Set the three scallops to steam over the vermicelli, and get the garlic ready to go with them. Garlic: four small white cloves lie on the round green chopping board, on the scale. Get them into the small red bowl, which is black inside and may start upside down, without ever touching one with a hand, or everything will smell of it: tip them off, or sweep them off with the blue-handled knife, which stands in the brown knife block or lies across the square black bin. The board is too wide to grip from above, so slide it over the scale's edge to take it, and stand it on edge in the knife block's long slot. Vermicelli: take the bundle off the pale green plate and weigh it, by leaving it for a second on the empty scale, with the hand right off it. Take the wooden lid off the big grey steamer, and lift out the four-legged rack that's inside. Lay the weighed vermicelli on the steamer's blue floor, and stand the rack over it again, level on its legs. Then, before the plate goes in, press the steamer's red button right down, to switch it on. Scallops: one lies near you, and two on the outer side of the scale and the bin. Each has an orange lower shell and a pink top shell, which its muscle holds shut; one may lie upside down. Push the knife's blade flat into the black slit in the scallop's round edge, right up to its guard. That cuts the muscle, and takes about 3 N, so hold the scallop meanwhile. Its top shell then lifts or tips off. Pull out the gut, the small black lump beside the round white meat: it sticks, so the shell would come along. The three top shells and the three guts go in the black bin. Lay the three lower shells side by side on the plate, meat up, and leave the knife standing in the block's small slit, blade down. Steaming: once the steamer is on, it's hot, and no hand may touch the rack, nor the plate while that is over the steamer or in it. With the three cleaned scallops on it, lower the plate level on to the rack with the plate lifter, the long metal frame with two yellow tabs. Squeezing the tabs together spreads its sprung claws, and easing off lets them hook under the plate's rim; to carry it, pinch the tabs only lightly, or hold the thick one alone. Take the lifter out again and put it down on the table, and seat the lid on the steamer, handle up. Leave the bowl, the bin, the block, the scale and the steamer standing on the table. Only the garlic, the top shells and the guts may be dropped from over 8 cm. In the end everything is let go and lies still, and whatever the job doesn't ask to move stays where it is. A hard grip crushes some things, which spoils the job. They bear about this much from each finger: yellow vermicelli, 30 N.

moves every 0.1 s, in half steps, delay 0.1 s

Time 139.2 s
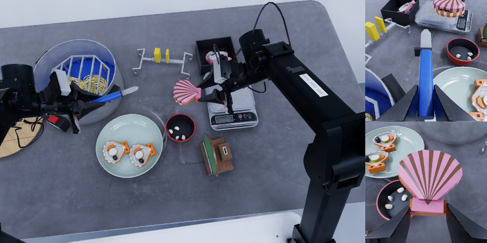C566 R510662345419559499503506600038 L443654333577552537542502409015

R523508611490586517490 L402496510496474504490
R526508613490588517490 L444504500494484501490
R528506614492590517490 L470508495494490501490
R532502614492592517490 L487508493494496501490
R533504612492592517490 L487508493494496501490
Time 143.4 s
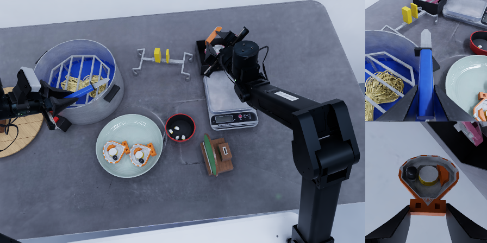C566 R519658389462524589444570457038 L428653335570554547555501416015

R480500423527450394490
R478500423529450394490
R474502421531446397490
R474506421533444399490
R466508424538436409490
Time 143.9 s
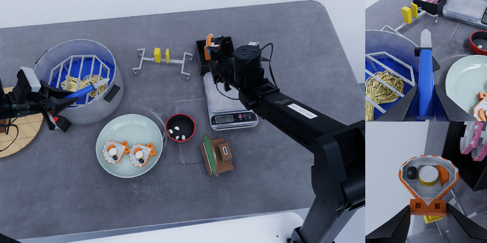C566 R516658374455538581518592466038 L428653335570554547555501416015

R459508427543428418490
R449508432545420434490
R444506438546414444490
R438506441545410456490
R434506441542410462490
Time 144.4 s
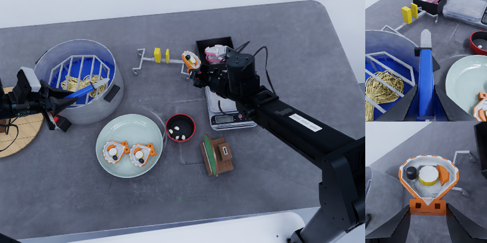C566 R507660359439546564571568519038 L428653335570554547555501416015

R434510443540408466490
R434512441540408466490
R436514437538406468490
R438516435538406468490
R441516433538406468490
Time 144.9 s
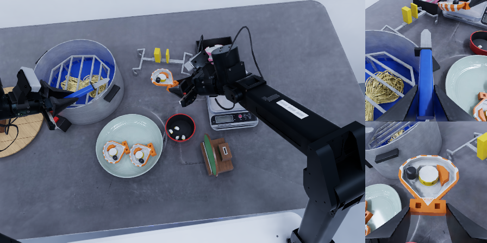C566 R491662348419553524545531584038 L428653335570554547555501416015

R443518432536406468490
R445518430533406469490
R449520428531406469490
R453536431529414469490
R455552433527420471490
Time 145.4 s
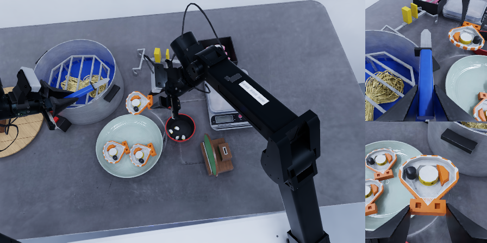C566 R475665338431571488481498598038 L428653335570554547555501416015

R469568449514450479490
R486576464501476490490
R497544486496494498490
R500514498
R501496494
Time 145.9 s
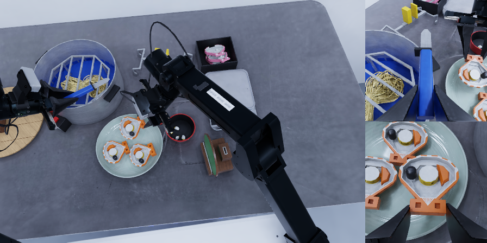C566 R468678330445581477453493588038 L428653335570554547555501416015

R501496492
R501496492
R501496492
R501496492
R501498494
R500498496
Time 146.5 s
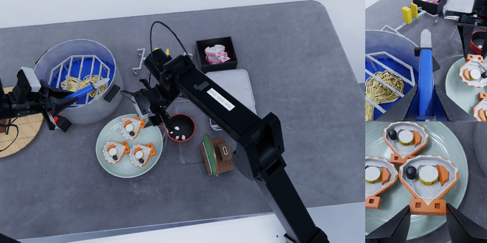C566 R468678330445580477453494588038 L428653335570554547555501416015

hold
hold
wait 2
R502516500500502504490
R504530500499504508490
R501530506501504506490
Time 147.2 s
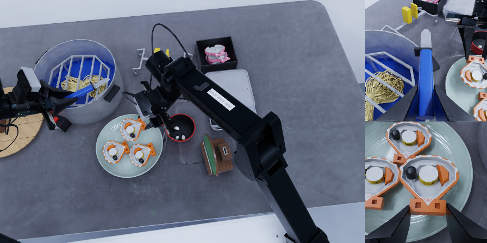C566 R468679329445580475453495588038 L428653335570554547555501416015

R495518510503504506490
R493514505
R496518504
R496508504
R498502504
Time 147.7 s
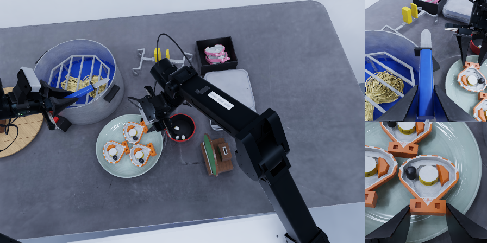C566 R469686329442578476455493589038 L428653335570554547555501416015

hold
hold
hold
R500500502500502498514
R500500502500502498514
R506474505500500498512 L524490484485490492490
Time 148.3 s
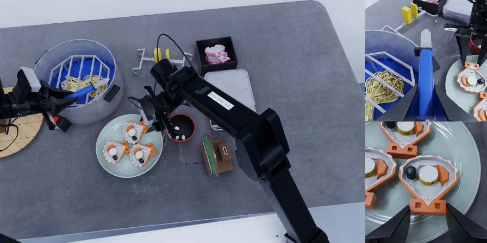C566 R469686329441577476455493589043 L428653335570554547555501416015

R511450507 L545480471469480485490
R526422505500502500500 L577464452451466473490
R540406498500504500500 L593458439437454465490
R572408483499518506500 L604454432428446460490
R600424470499528512500 L606454433424444458490
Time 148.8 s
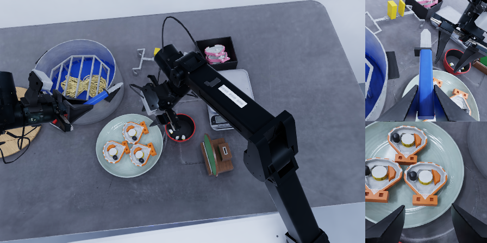C566 R474671329440577478458493591050 L444646324570557543568466434015

R616442466498538518500 L606456433422442458490
R618450466498544520500 L605454435422442458490
R618452464498544520500 L607458443420440459490
R619450462498544520500 L610464449418440459490
R621452462498544520500 L614474466414440459490
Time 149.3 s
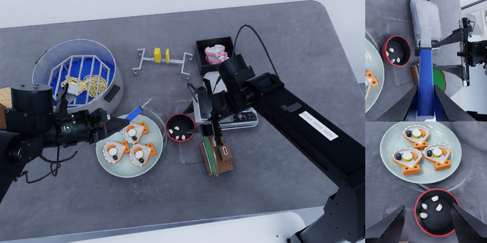C566 R504659320428570498490493599050 L471635307572559536563423499015

R621452460498544520500 L619476480414440459490
R623454459498542520500 L623488499412442459490
R623454457498542520500 L626498509412444459490
R624460451496542520500 L627504519412446459490
R622462446496540520500 L628504521412448459490
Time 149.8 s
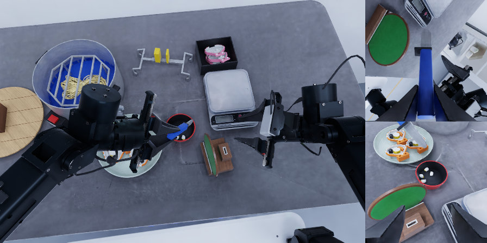C566 R536648311423559526529495596050 L501633303578558524526435572014

R591508433497526514500 L628504523412448459490
R559552420497514510500 L628504521412448459490
R527566430 L603520519427454488490
R509554449 L575534516440462518490
R499526474508496499500 L531552511459474548490
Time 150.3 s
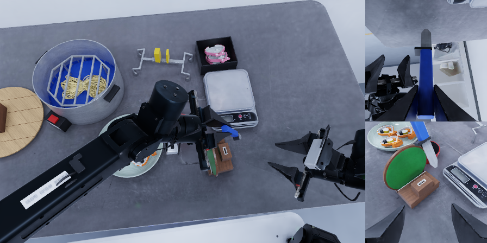C566 R554656296425554538547503588050 L528637307582554517485491599014

R497506490506496499500 L502570504473486566490
R498496500 L486570499481494564490
R498496500 L483562494486498557490
R498494500 L485540494492500535490
R498494500 L486522497498500518490
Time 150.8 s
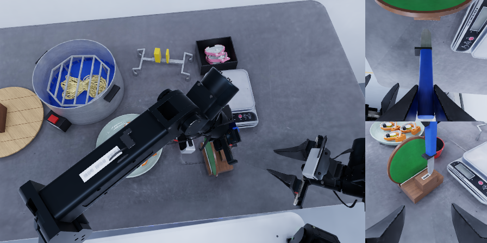C566 R554658294425554538546501589050 L531648308554584510478503597014

R498494500 L492510503501500506490
L497506506
L497506506
L498506504
L500506504
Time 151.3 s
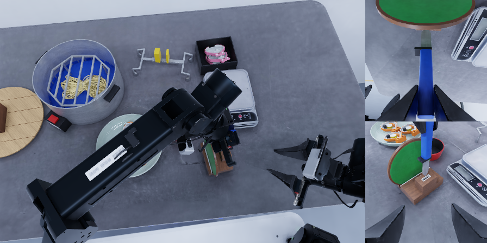C566 R553657294425553539545500589050 L530649307550586509478503597014

L500504504
hold
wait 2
L500506498
L500510496502500498490
L498514496
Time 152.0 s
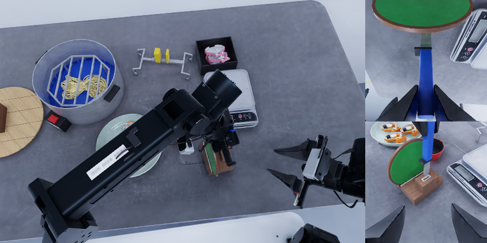C566 R553657294425553539545500589050 L530652308549586510478502597014

L502508498
L500510498
L498512498
hold
L498496498
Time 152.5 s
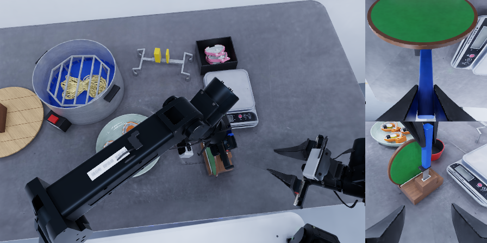C566 R553657294425553539545500589050 L530656308550586510478501597014

L498494498
L498492498
L500494498
L500494498
L498494498
L500496498
